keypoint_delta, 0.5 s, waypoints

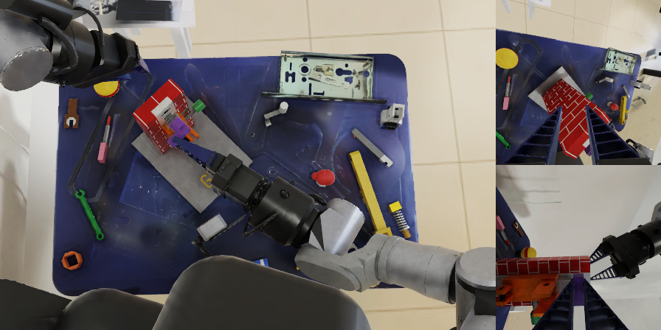R -111 955 213, -87 0 49, 0 -100 0, 14. L -178 929 323, 39 90 20, 89 -42 16, 34. Camera 1166, 0 98 18, 100 0 0

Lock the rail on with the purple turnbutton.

R496499506500485500500513500 L500500500504498501496502499
